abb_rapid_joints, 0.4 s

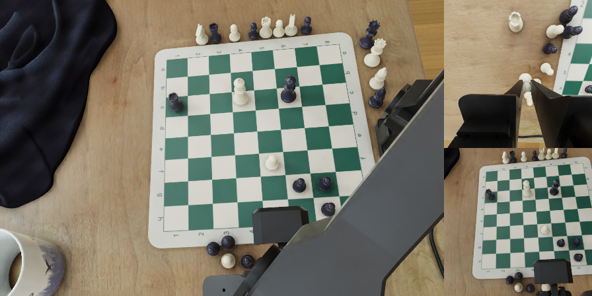R joints 48 97 66 -59 0 47, 195 217 70, 0 0 -100, 3 -100 0, 9. Camera 221 204 563, 9 -35 -93, -99 1 -10
MoveAbsJ [48.2,96.9,65.7,-58.8,0.3,46.7], vmax, fine, tool0;
g_MoveTo 8.6;

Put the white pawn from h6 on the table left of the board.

MoveAbsJ [48.0,97.9,63.2,-55.1,-0.1,46.5], vmax, fine, tool0;
g_MoveTo 0.0;
